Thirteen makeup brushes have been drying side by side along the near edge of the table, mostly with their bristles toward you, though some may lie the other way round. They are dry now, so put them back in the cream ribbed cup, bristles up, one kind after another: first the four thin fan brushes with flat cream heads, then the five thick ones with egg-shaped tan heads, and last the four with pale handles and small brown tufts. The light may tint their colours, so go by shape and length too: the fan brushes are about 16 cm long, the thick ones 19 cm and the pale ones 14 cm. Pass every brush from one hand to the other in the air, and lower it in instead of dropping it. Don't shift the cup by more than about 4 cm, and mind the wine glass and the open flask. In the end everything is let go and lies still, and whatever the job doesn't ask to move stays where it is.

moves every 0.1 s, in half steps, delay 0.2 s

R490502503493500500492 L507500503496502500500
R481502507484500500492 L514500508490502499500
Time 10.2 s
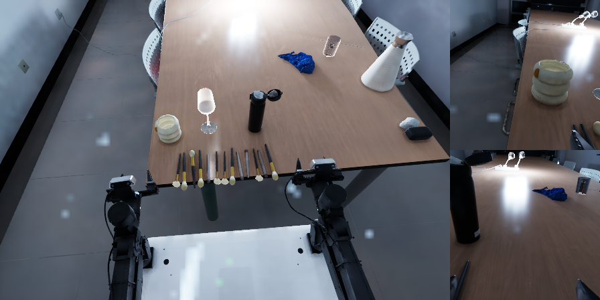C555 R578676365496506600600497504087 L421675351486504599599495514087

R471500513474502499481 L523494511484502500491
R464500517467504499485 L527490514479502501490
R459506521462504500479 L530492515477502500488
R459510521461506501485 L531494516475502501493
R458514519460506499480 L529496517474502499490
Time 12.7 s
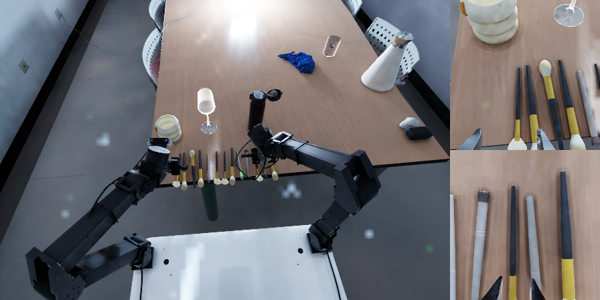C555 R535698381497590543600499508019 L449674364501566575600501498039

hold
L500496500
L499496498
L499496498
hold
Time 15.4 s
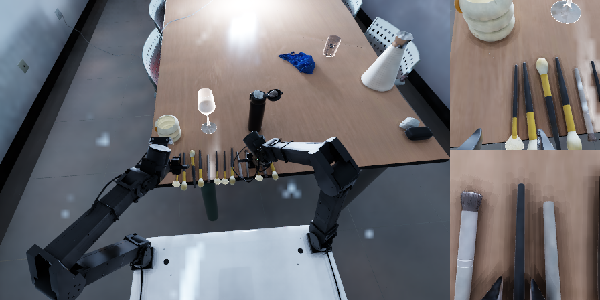C555 R533714386497591541600499510019 L450673364502568574600501497039

R501506497
R502506496
R502504496
R502504496
R502504496
R502504496497500499482
R502504496497500499482
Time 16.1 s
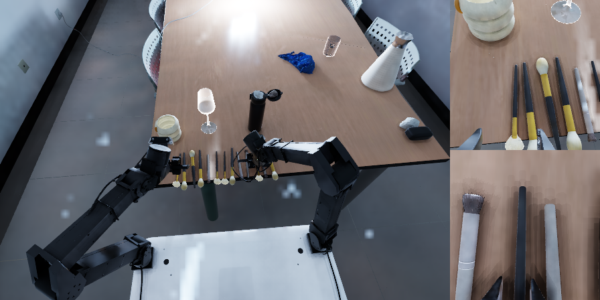C555 R533714386496591542599499510019 L450673364502568574600501497039

R507506496499500498493
R507504496499500498494
R507504496499500498494
R507504496498500497494
R504492495496502500494 L504500502505506501500
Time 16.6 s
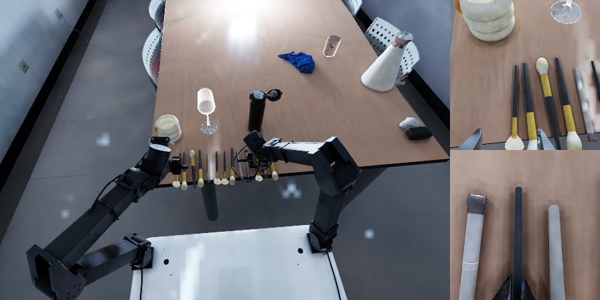C555 R532714386495591542599501511007 L450673364502568574600501497039

R504478495494504506494 L507500503510512505500
R491456496491508515494 L511500507519522507500
R473436502490512525494 L516500511525530510500
R458430507491514531494 L517498513530536510500
R454440505489516532494 L520496514530536510500
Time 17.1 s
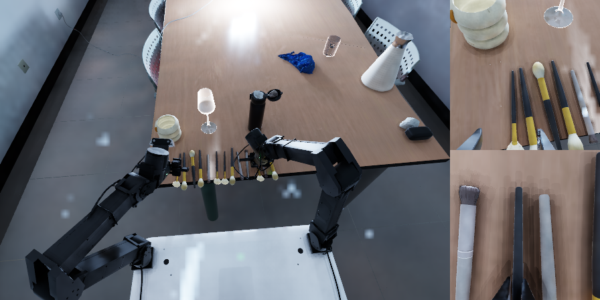C555 R532709385491593535600506507007 L451674365508561579599504487039

R450448502488516533494 L522494513531536512500
R448450503488516533494 L522494513531538512500
R447454504488514533494 L522494513532538511500
R447458504488514533494 L523494511532538511500
R445460506488516533494 L525494510532538511500
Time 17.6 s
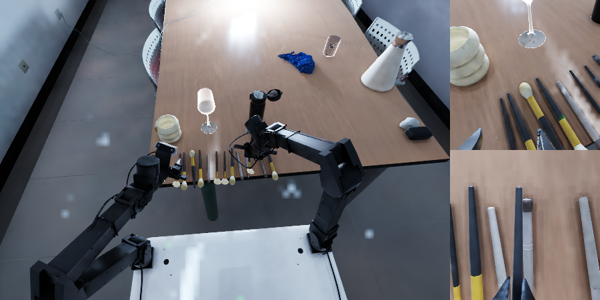C555 R523699385474593527596529494007 L454675367526544586592516463039

R443460507488516533494 L525492510532538511500
R440462506488516533494 L524494509532538511500
R440462506488514533494 L526492508532538511500
R437462508489514535494 L526492508532538511500
R434460507490514537494 L526492508534538510500
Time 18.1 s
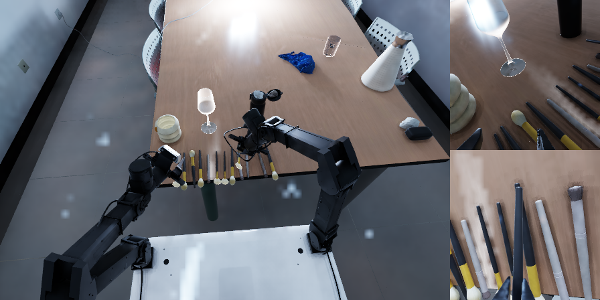C555 R513694386458588521585547477007 L459675370548528583577532445039

R432460508490514537494 L526494505534538510500
R434460510490516534494 L527494502534538510500
R434460510490514534494 L527494502532538511500
R432460508489514535494 L526494505532536511500
R432460508490514537494 L529492506534536510500
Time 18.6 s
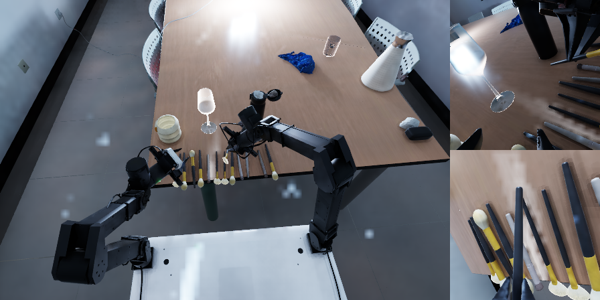C555 R500690387441579518569561461007 L464675372568514572558549435039

R435460509491514536494 L526492505534534510500
R453466508495508526494 L519492500523524507500
R461470505495506522494 L516494500520522506495
R463472504496506521494 L517498501518520506495
R460472503496506521494 L516500500516520507500
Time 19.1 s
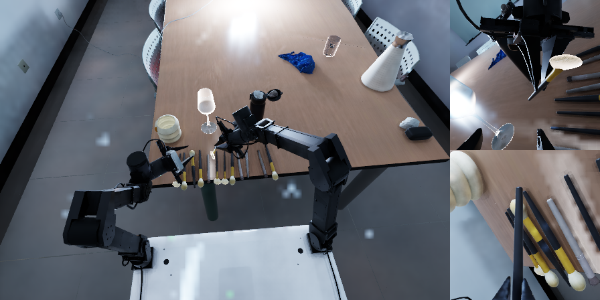C555 R490686388429568518552568449007 L468674374582506557540565436037

R464472503498506520494 L515498498515516505500
R474476504499504514494 L512500497509512504500
R476474503501502513494 L511502498508510502500
R476474503501502513494 L512502500508510502500
R471474502500502516494 L513502499508512502500
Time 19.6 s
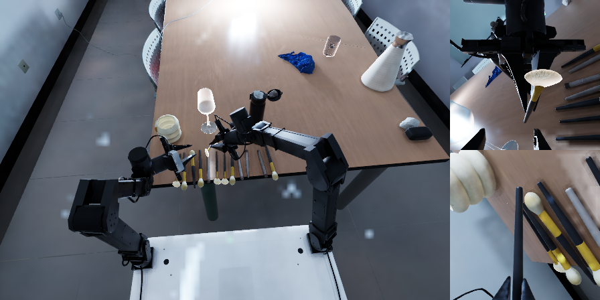C555 R485685388425563519544570443007 L471674375587504549532572438035

R471474502499502514494 L513500499509512504500
R478476502500500512494 L512502497507510503500
R485476502503500510494 L507504496504506502500
R488474503505498509494 L504504495
R488476503505498509494 L504504495
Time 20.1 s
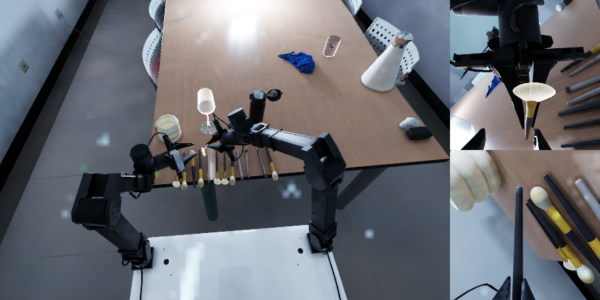C555 R482685388422560519539570440007 L472674376590503544527575440035

R489476502504498507494 L504504495
R489476502504498507494 L502504496
R491482501503498505494 L502504496
R494486501 L501502497
R496490500
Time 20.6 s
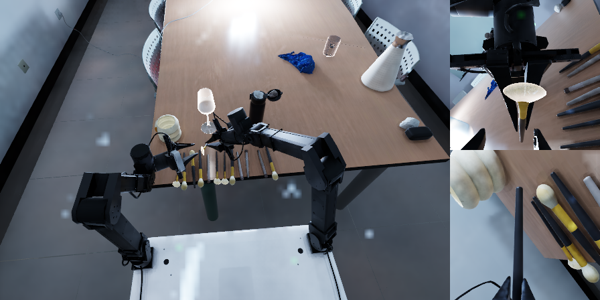C555 R481683389421558520538572441007 L473674376590503544527576440035

R498494501
R500496500
hold
L508502502
L518504506
L524504513
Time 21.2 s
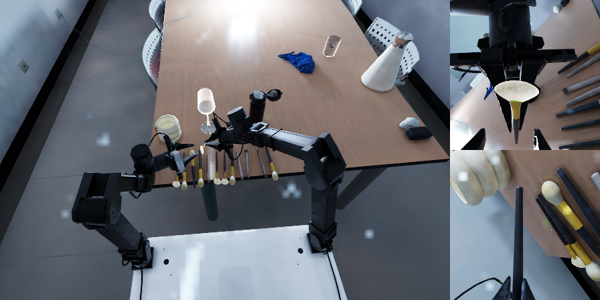C555 R481682389420557520537572442007 L473674375590503543526575440035

L523500519
L519498516
L516498514
L511496510
L509496511
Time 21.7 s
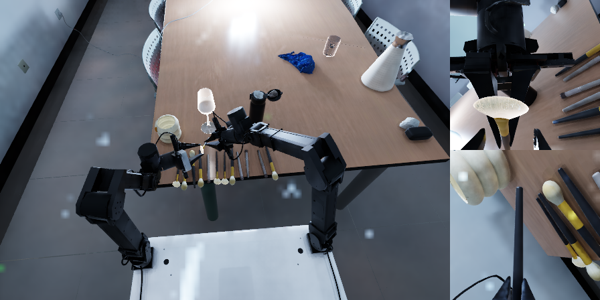C555 R481682389420557520537572442007 L479676377591504542525575439035

L510496513
L513496513
L512496512
L506496510
L501496506
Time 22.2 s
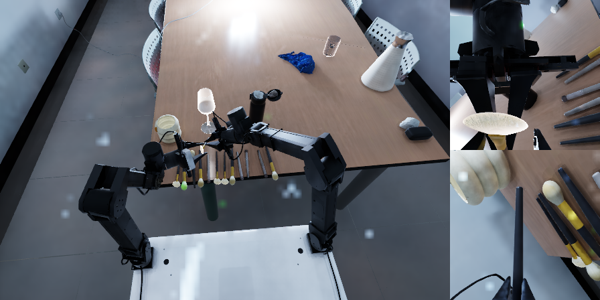C555 R481682389420557520537572442007 L482676379591504542525575439035

L499494505
L499494505
L499496505
L499496505
L499496503
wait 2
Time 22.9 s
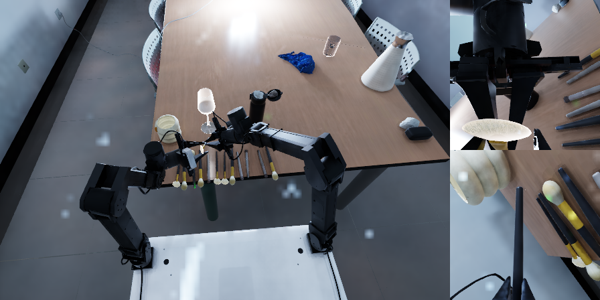C555 R481682389420557520537572442007 L482676379590504543526576440035

hold
L500498500500500500465
L500498500500500500465
L500500500500500500479
L501502497499502498493
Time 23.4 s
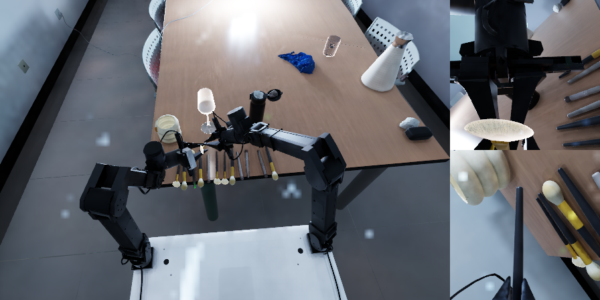C555 R481682389420557519538572442007 L482675380590503544526576440014

L501502497499502498493
L501502497500502500493
R498498501501500502516
R498498501503500501517
R498500501501500502513
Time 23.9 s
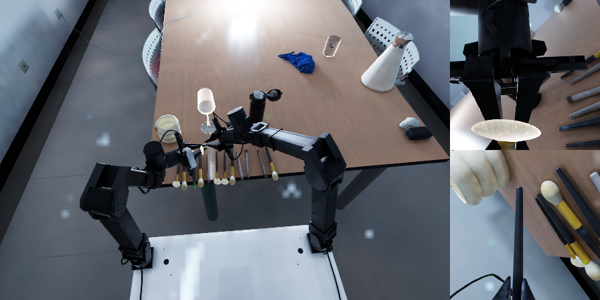C555 R481682389420557519538572442009 L482675380590503544527576440008

hold
R501504497
R501504497
R502504499
R508502498502498492500 L488494500493492500493
R513496494504496488500 L478486499487488498493
R522496494510492478500 L462472507479480496493
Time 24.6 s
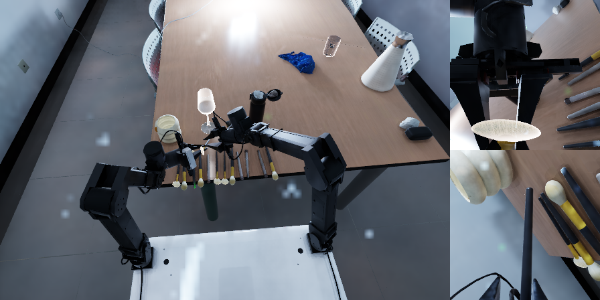C555 R481682389420557519538573443022 L482675379590504543526575439008

R528498492515490470500 L450466514470472497493
R529508490517488466500 L445468522465470496493
R527514486516488465500 L445472529465470496493
R525518487516486465500 L444476539464470494493
R524518490516486465500 L444474543465468496493
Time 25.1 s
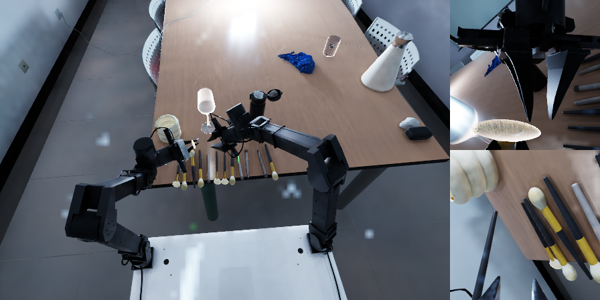C555 R486682386431570519556568452022 L471668382580512558540561432008

R524522490516486465500 L445474548465468496493
R523528488516486465500 L447476551465470496493
R523534488513488464500 L447478556466470495493
R522532489514488466500 L448482557466470495493
R516524495510492475500 L465490538476480496493
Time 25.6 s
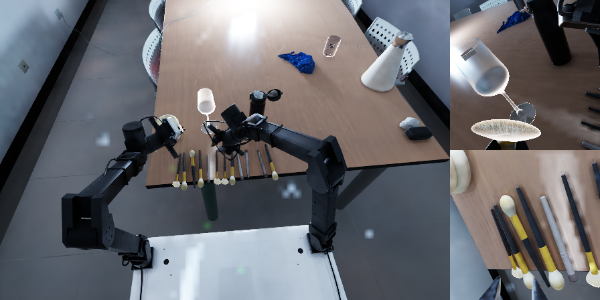C555 R490685383448583521576556467022 L459662394565527571558542430008

R516524495510492475500 L467490539477480497493
R516526495511490472500 L462486549475478497493
R513522494509492476500 L467486541480480498493
R515524493510492475500 L467490541477480497493
R519528493513490471500 L464490552472476496493
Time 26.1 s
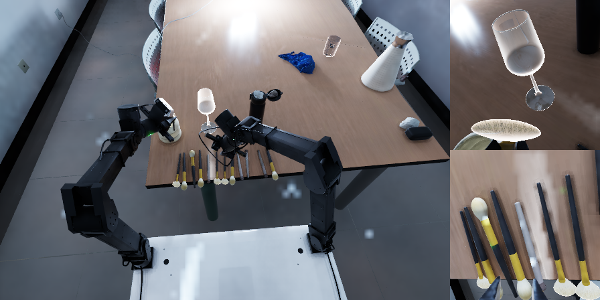C555 R493689381461589525587544477022 L450659405553540574570529435008

R516524495509492476500 L470490539481480495493
R517528494509492473500 L469496538479480496493
R519532493511490468500 L467492550474476495493
R521534492515488463500 L463494562469470495493
R520534490514488466500 L468502555467470496493
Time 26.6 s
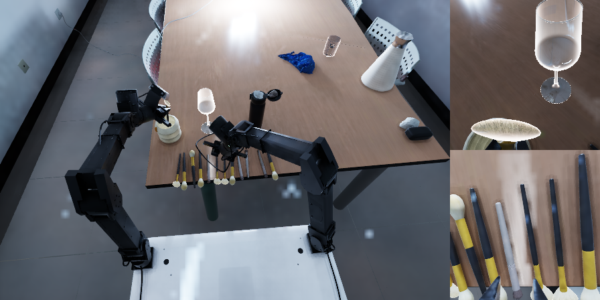C555 R495694380475592530595530487022 L444657417542553573580516442008

R518522496510492475500 L480506533477480497493
R517522497509494476500 L488508526480482498493
R517522497509494476500 L492504529482484497493
R517522497510494478500 L493506527484484496493
R515518498507496481500 L494508520485486498493
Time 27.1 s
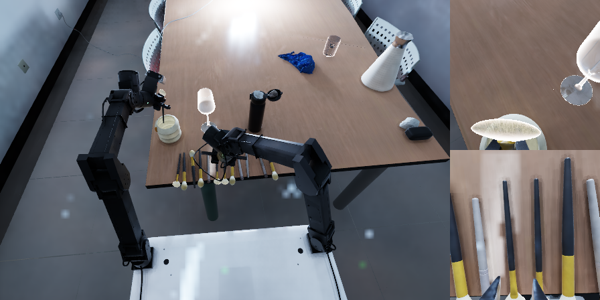C555 R497698378489593536599513496022 L439658428531566569589505455008

R514514501505498485500 L496502512490490499493
R512512500503498486500 L499500510493492500493
R512512500503498486500 L500500512495492499493
R512512500505496485500 L500504512495492499493
R512510500506496487500 L502506511493492500493
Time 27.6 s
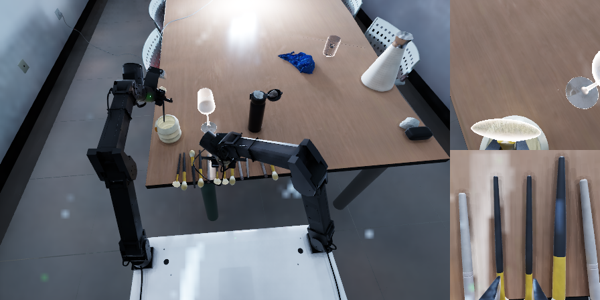C555 R498701377495592538600506499022 L438660432526572565592501461008

R512510500506498487500 L502504511493492500493
R512510500504498488500 L501502506495494499493
R510508501504500491500
R511506503502500492500 L498496501
R510506501502500492500 L498492501
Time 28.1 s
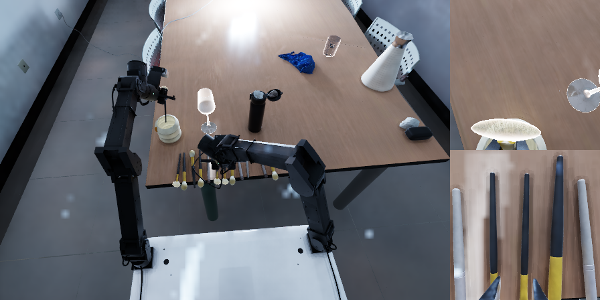C555 R498702376498591541600502501022 L439663434524575562594498465008

R510506501502500492500 L498494501
R510504501501500495500 L498496501
R508502502 L498496501
R504502502
hold
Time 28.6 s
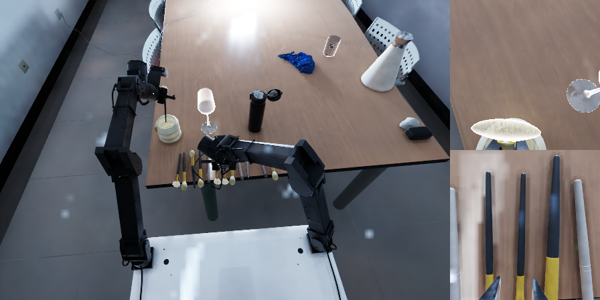C555 R499702376500591541600499501022 L439662434524574562594499466008

hold
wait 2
R502508503 L501516497
R504516507 L503530493
R503528512 L504548491
R503534517 L503550493507500500493
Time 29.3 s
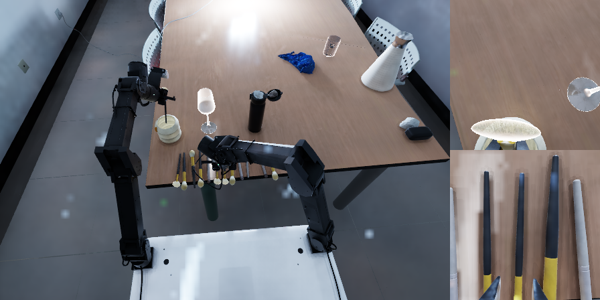C555 R500704376501591541600498502022 L439667433524576560594497466008

R501534518 L502550496509500499493
R498528515 L503542498507500500493
R495520510 L503524501507500500493
R494516506 L503516501507500500493
R496514505 L502514499507500500493
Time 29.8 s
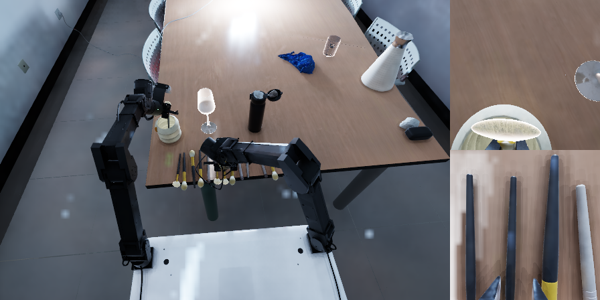C555 R501710380501591541600498501022 L439681430524576560594498466008

R496514505 L502514499
R496512505 L502510499
R495510503 L502504499
R496508500 L500502500
R496508500 L500502500
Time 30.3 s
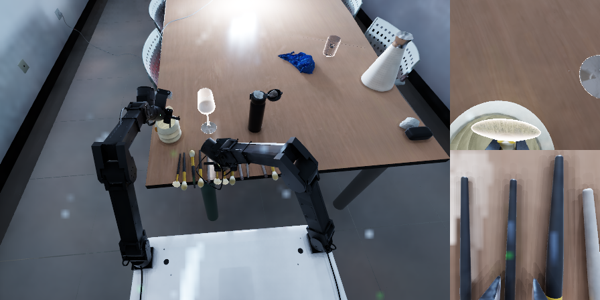C555 R501713381501591542600498501022 L439686429524575561594498466008

R496508500 L500504500
R497510502 L502504499
R496506500
R496504500
R496504498
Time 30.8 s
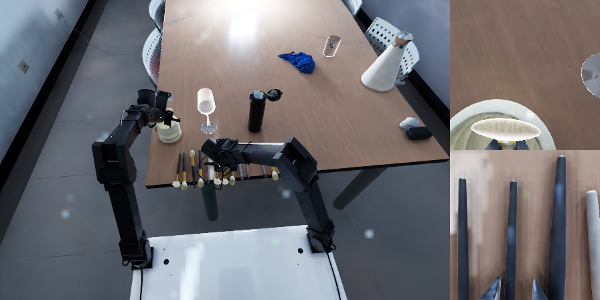C555 R500714382501591542600498501022 L440688429524574563594499466008

R496504498
R496504498
R496504498
R496504498
R496504498
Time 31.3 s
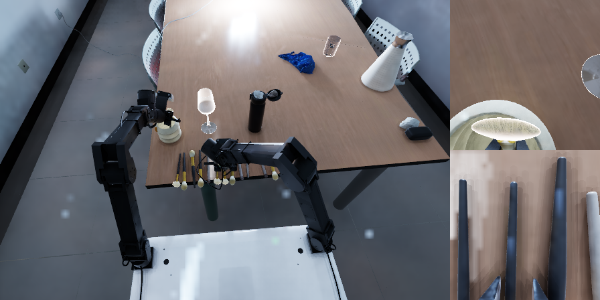C555 R500714382501591542600498501022 L440688429524574563594499466008

R498504497498500501478 L500500500500500500517
R498504497498500501478 L500500500500500500517
R505504497498500497490 L500500500500500500513
R506504499500500496494
R505504497500500496494
R506504499501500497494
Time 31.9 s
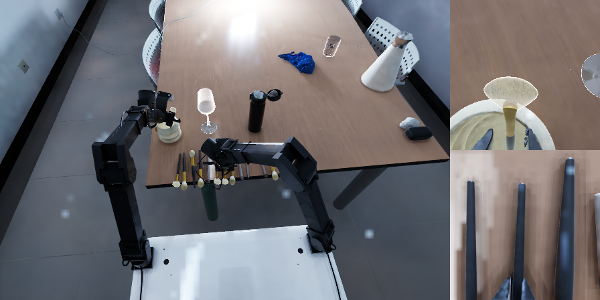C555 R499714382499591542600500502007 L440688429524574563594499466023

R506502499
R503486498496504505494 L497488490505506501500
R503468498494506509494 L495478480510510501500
R497442499487510522494 L498462466522520501500
R481418507489514535494 L499452456532526502500
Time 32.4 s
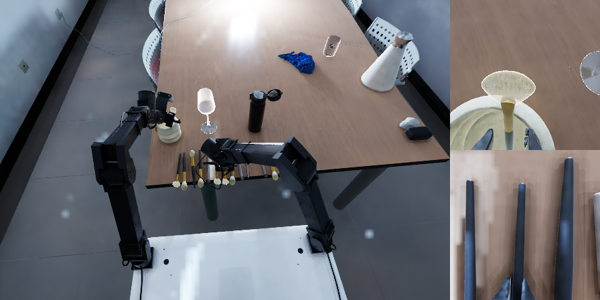C555 R501714381500592539600500501007 L440687426525574563593500464023

R469412514489516544494 L508454451537532503500
R470424512488516545494 L514458449537532503500
R469438507485516544494 L520466448537532503500
R466438509486516546494 L523470446537532503500
R463440513489516547494 L531474444537534503500
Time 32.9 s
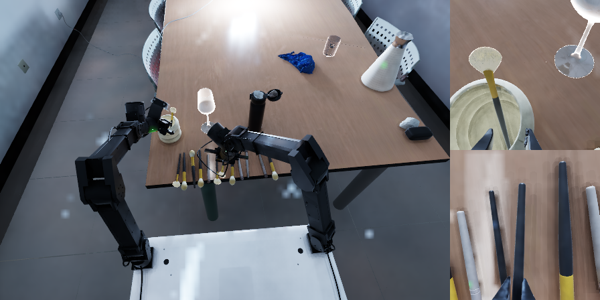C555 R498702382482594529597523489007 L440680415537560571585510448023

R463440516489518547494 L535476441537532503500
R463442516489518547494 L538482439537532503505
R462446514489516547494 L540486438537532503505
R462446514489516547494 L541490437537532503505
R461446517489516547494 L543490436537532503500
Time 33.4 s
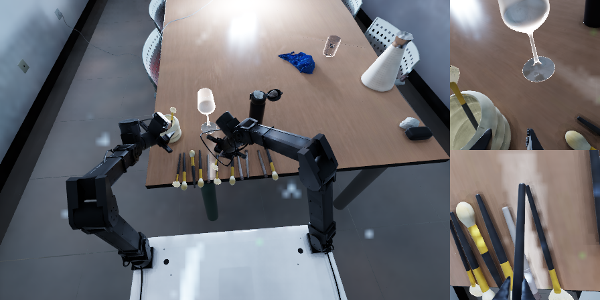C555 R492693383455587519581549469007 L448676398555540574569528433028

R471454513496510533494 L528490462525522503500
R471454513496510533494 L531492462525522503500
R469452514493514539494 L538496451527524502500
R463448516489516547494 L548498440532530502500
R463444516490516548494 L549494442537532503500
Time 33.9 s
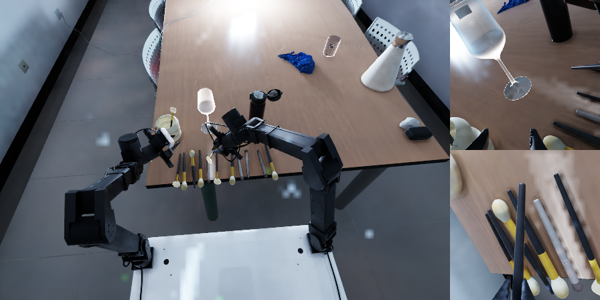C555 R487689385437576517563562454007 L455676386567526569556544430030

R467446515494514544494 L551494450537532503500
R469448514495512538494 L552494454537532503500
R477454512501506525494 L558496476535530504500
R486462508505502516494 L561498496533528504500
R493468507506500510494 L540498504523518503500
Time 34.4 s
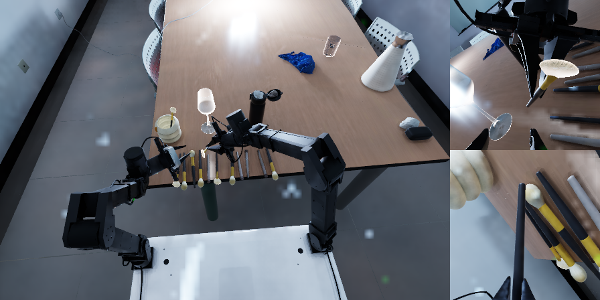C555 R482686386423561518542569441007 L466675375581512558540562432030

R493470507507498507494 L531494509517512501500
R493468507507498507494 L532496514513510502500
R491468505507498507494 L534500514510510501500
R493476504506500506494 L526502512509508499500
R495482503505500504494 L518502510507504500500
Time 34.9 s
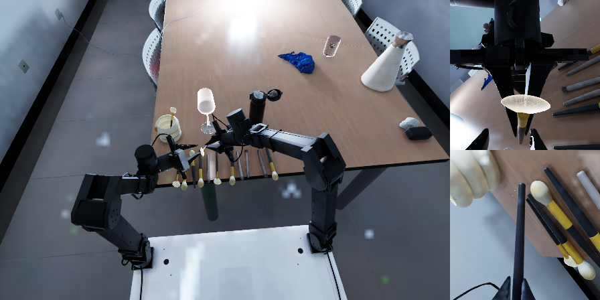C555 R481684387421559518539571441007 L477675377588505547529572437030

R498490504 L515500509505504501500
R498496501 L515500509
L514504508503502501500
L512506509
L512504509503502501500
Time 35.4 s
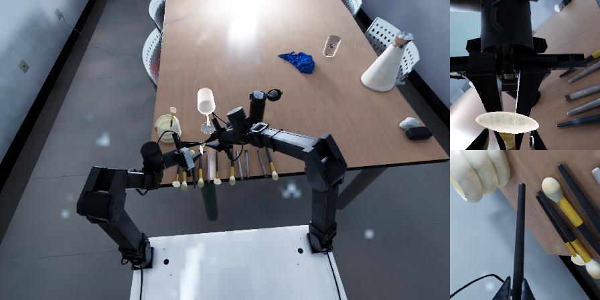C555 R481682388420557520538573442007 L481675379590504544527575439030

L509502506
L503502505
hold
hold
L501504502
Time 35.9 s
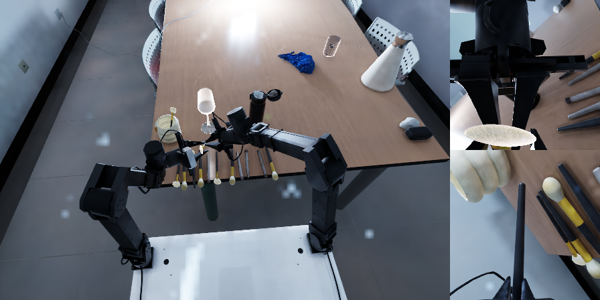C555 R481681388420557520537573442007 L482675380590503543526575440030

L501504502
hold
hold
hold
L500500500500500500470
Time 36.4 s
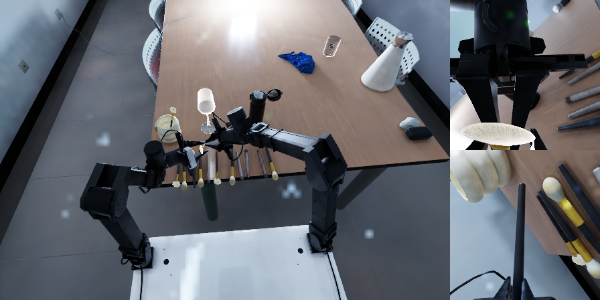C555 R481681388420557520537573442007 L482675380590503543526575440030

L500500500500500500470
L500500500500500500483
L501502497500500500493
L501502497500500500493
L501502497500500500493
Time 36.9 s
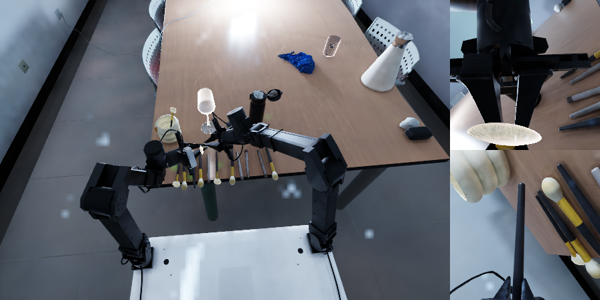C555 R481682388420557520538572442007 L482675380590503544526576440008

R501498502500500500516
R501498502500500500516
R500500500500500500513
hold
hold
hold
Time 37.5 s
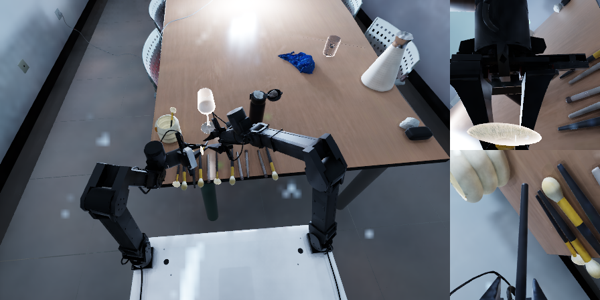C555 R481682388420557520538572442021 L482675380590503544526576440008

hold
R506498499504498495500 L490492499495496499493
R512494497507494489500 L478484499487490498493
R518496491510490478500 L461472505477480497493
R523504488513488471500 L447468513469472495493
R525514487514486466500 L441472522465468496493
R524520485514484466500 L442474528462470495493
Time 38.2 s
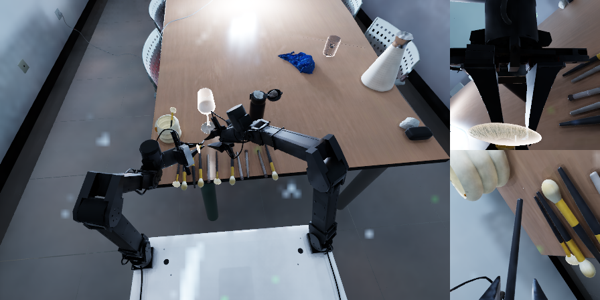C555 R483680387424562520545572447022 L478671380587506549531571437008

R517524482514484466500 L441474538462470495493
R517530482513484464500 L442476543464470494493
R514534484513486464500 L442478547465468496493
R515536486513486464500 L443478549465470496493
R511530491508490474500 L461486533476480496493
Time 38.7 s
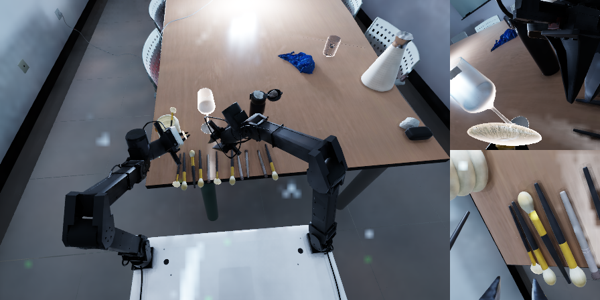C555 R487681385438576521566564462022 L465664388573519565549552430008

R511528491506490475500 L463492535476480496493
R510530489508488471500 L457490545472478496493
R510528489507490477500 L463486539480480498493
R509530488509490476500 L463490539477480497493
R510532489509490473500 L456488548472478496493
